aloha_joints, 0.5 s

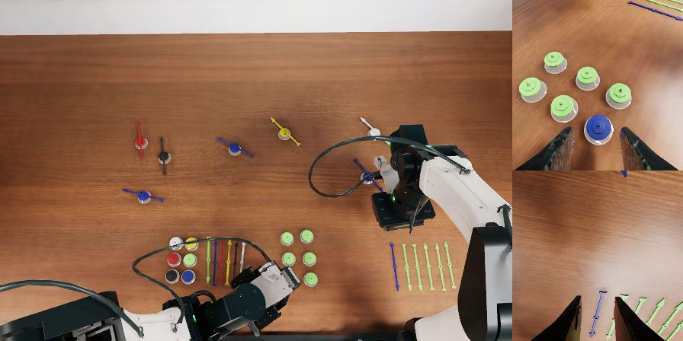R joints 2 96 54 -55 1 -7, 242 -237 52, -11 -2 -99, 17 -99 0, 23. L joints -70 82 6 39 -11 -7, 129 -17 41, 44 -68 -59, -84 -54 -1, 35. Camera 9 28 897, 38 1 -92, 0 -100 -1
[-1.216, 1.427, 0.100, 0.688, -0.189, -0.114, 0.38, 0.038, 1.670, 0.949, -0.966, 0.012, -0.120, 0.25]

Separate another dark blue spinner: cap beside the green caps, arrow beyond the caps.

[-1.204, 1.331, 0.124, 0.584, -0.178, -0.115, 0.38, 0.101, 1.869, 1.263, -1.057, 0.023, -0.253, 0.26]
